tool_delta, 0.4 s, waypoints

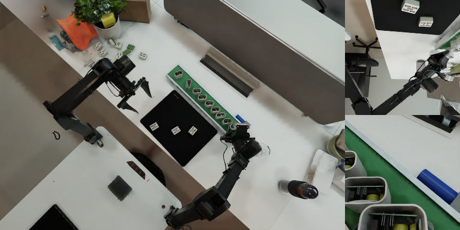R 331 996 172, 2 57 82, 100 0 -3, 46. L -131 800 249, 57 67 -48, 63 1 78, 87. Camera 1071, 0 97 24, 100 0 0

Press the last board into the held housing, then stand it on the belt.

R486501510500499501520 L500500500500500500501
